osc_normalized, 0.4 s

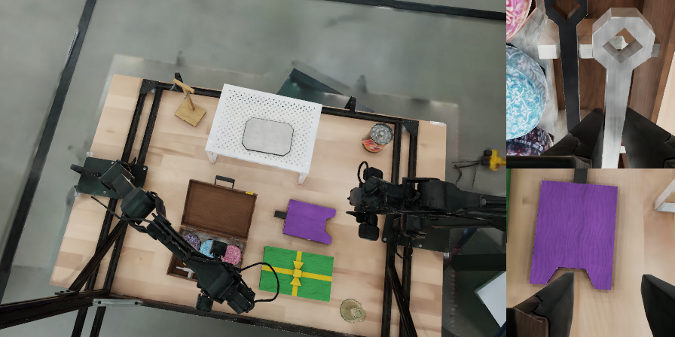R -1 -244 218, 0 46 -89, 100 0 0, 34. L -247 126 78, -4 26 -97, -100 6 6, 9. Camera -198 -5 1147, 27 4 -96, 16 -99 0

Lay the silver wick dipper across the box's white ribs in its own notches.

[0.000, 0.000, 0.000, 0.000, 0.000, 0.000, 0.15, -0.011, -0.002, -0.068, 0.026, -0.016, 0.000, 1.00]
